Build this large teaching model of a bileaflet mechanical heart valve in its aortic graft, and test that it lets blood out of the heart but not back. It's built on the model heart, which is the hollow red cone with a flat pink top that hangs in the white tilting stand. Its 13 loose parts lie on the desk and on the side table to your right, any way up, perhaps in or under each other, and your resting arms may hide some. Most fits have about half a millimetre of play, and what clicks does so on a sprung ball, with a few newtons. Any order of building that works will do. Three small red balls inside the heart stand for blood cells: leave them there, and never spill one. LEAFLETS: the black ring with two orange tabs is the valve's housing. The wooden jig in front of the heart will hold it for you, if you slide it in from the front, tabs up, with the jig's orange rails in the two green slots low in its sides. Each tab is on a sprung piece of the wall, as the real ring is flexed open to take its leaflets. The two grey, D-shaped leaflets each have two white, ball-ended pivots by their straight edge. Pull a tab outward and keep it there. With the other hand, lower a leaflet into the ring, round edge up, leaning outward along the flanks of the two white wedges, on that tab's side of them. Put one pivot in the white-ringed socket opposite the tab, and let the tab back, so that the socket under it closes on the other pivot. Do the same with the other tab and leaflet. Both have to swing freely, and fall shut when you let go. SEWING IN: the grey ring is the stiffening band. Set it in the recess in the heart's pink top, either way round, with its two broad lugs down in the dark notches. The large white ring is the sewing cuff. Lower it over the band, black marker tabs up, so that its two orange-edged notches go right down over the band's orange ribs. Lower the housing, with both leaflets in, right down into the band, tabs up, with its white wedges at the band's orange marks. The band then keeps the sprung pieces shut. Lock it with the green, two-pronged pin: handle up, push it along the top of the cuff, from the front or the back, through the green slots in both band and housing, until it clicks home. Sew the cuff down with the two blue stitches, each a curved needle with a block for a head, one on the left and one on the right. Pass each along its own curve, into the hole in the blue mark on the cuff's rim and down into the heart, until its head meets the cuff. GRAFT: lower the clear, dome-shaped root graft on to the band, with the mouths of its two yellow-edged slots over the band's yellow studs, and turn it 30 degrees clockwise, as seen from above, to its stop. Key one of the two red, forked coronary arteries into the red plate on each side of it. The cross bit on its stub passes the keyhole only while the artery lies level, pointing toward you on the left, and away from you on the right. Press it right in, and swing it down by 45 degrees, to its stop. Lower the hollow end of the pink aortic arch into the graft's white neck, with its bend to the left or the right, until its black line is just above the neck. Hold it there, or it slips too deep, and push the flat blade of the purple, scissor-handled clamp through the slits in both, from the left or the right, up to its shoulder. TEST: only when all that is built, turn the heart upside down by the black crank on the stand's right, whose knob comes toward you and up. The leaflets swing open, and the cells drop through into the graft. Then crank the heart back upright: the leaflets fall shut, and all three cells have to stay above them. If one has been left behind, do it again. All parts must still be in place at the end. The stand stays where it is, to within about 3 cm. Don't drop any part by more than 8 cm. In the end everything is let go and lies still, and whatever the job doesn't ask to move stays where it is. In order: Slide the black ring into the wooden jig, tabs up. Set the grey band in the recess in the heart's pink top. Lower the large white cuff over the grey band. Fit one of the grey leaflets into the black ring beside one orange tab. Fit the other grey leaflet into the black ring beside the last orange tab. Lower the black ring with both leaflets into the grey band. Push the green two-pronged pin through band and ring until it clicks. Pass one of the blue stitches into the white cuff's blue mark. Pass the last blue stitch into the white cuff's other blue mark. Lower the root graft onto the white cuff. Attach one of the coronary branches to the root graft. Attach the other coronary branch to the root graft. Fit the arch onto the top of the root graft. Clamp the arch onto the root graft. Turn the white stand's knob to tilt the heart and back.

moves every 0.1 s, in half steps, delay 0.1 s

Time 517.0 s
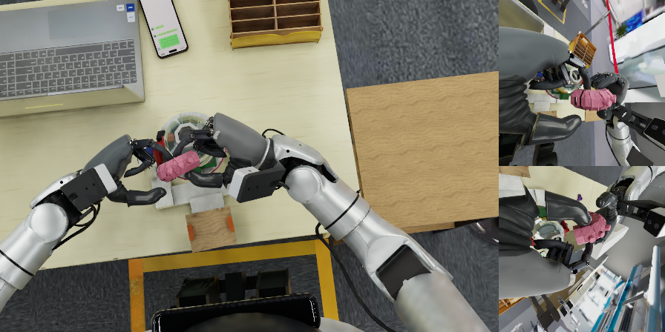C579 R475725294407507464464474590025e565742249 L466729292596513475475502403042e385728226

L475502516
L468502518
L464504520
L468504518
L473502515
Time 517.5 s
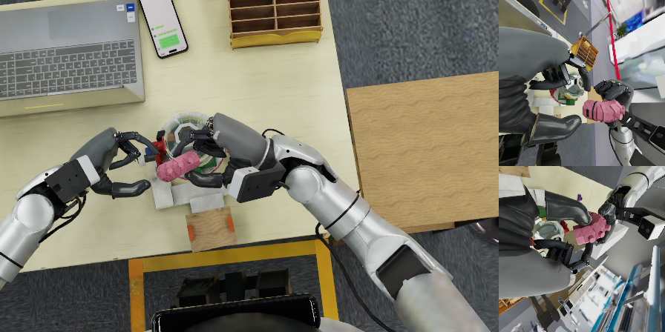C579 R475725294407507464464474589025e565742249 L459730295596513475475502403042e383726227

L485498509
L493498505
hold
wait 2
R500500503 L493510509500492503500
R501500506498502499490 L485522519502486507500
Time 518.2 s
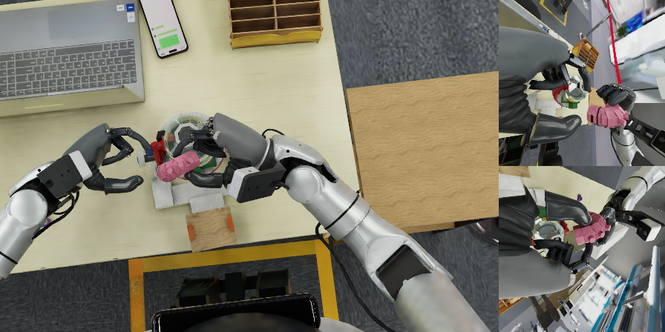C579 R475725294407507464463474589025e565742249 L456731297596514477476502403042e382725228

R501500511498506496490 L469550529500472516507
R502500514499506494490 L456568539501460521507
R501500518499508494490 L442584536497454523508
R500500523498510493490 L430590531496450525506
R505500527496512492490 L422594515492452527507
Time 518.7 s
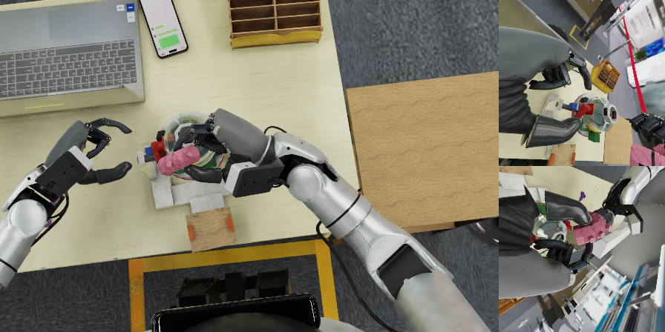C579 R475726297406511468467477592025e565742249 L445745306595530508508503400050e383727223

R505500529495514491490 L421594504489454524505
R507502531496514489490 L416594490487456523506
R508504529496514489490 L414592481486458524505
R509506527495512491490 L415590466483462525506
R510506526493512492490 L412586459484464523505
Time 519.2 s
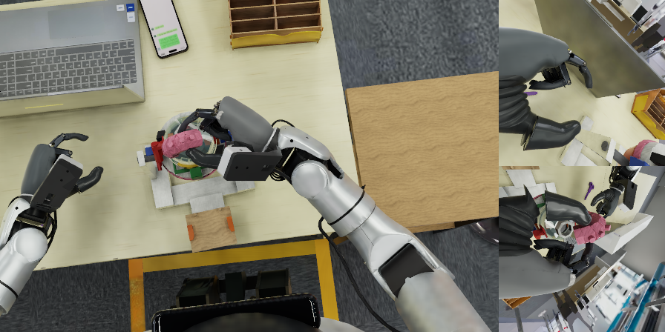C579 R476727304404519479476484596025e566741250 L423768307575553540547500412056e383730214

R510506523493512492490 L414584448484466523500e516516444
R511506519493510492490 L417582440481466524500e523518442
R510508516495508493490 L434586423480468520500
R510508516495508493490 L435576421480470520500
R509508515494508495490 L437564425482474519500
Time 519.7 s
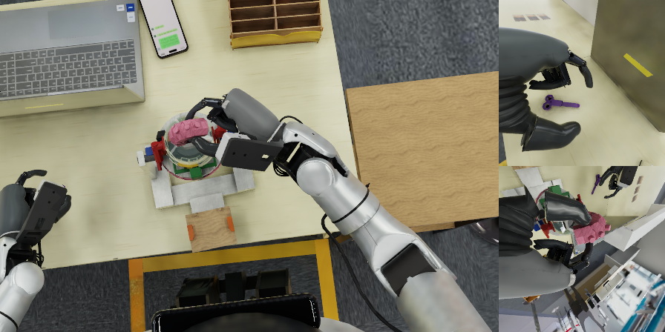C579 R478728309404525486484491598025e567741250 L401787294547573550572502430058e386732202

R509508512495506496490 L443554430484478518500e523508452
R505508509497506498490 L454542439486482515500e529510454
R507506508497504498490 L477542439487486507500
R505504507497504498490e508498503 L486528456491492505500
R505502507 L487516472493494505500
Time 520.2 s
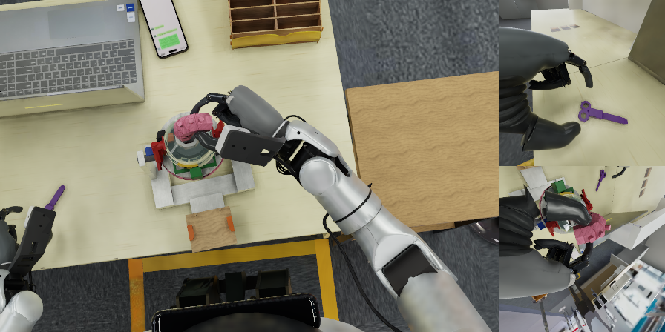C579 R480730312404527490488495599025e567741249 L389798279528583548582505443058e389733193

L494508485e520506485
L498504493e520506488
L512508491
L507504495
L502502497
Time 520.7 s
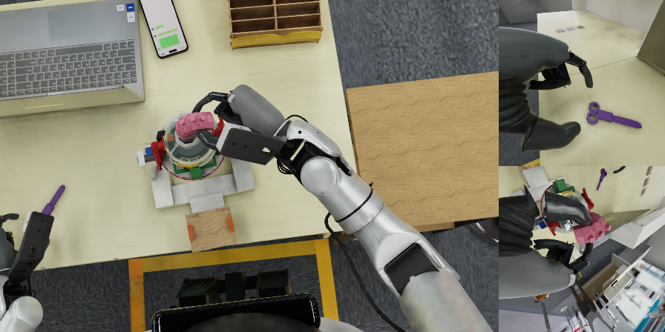C579 R480730312404528490489495599025e568741250 L387799277525585547583506445058e392734191

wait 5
L505510507502500501496
L509520515
L512524520503500500500
L511522521e545520527
L509518517503500500500e545518520
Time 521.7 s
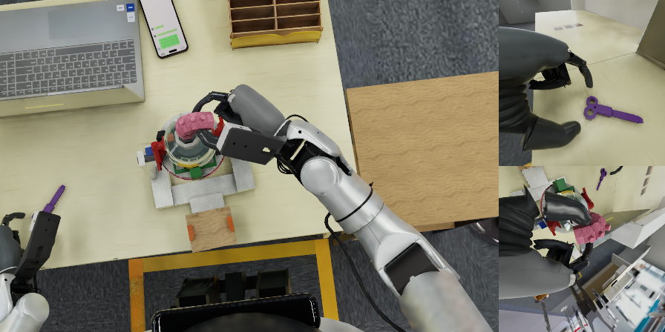C579 R480730312404528491489495599025e568741250 L388803278525585547583507444057e395736195

L519518512
L511512511501500498494
L503508512503500500494
L499504507e520506510
L499500504e516504502
